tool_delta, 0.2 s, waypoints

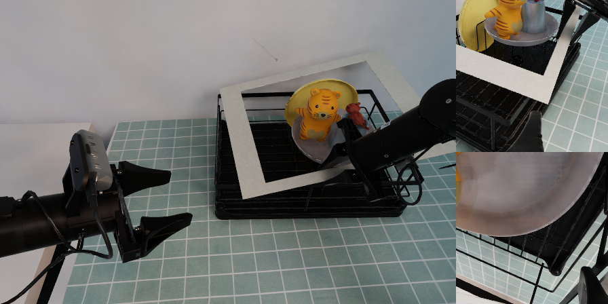R 172 417 313, -49 85 21, 18 33 -93, 23. L -93 325 211, 83 36 42, 46 -2 -89, 73. Camera 577, -3 74 67, 100 4 0

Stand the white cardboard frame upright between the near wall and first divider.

R500490456504511477477 L499500499500499499501
